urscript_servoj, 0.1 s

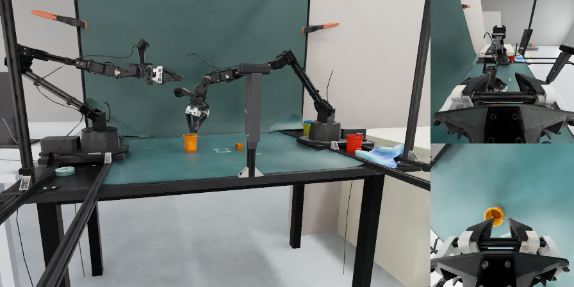R joints -5 38 -25 0 62 26, 55 110 89, 2 27 -96, 85 -51 -13, 38. L joints 0 -55 67 0 -8 0, 0 178 293, 0 -100 -7, -100 0 1, 65. Camera -1091 287 271, 95 -22 -21, -23 -97 0
servoj([-0.0952, 0.6572, -0.4442, -0.0084, 1.0822, 0.4605]) # right
rq_move(107) # right
servoj([-0.0044, -0.9678, 1.1779, -0.0069, -0.1480, -0.0007]) # left
rq_move(0) # left

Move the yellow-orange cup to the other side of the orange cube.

servoj([-0.0970, 0.7004, -0.4547, -0.0063, 1.0684, 0.4493]) # right
rq_move(110) # right
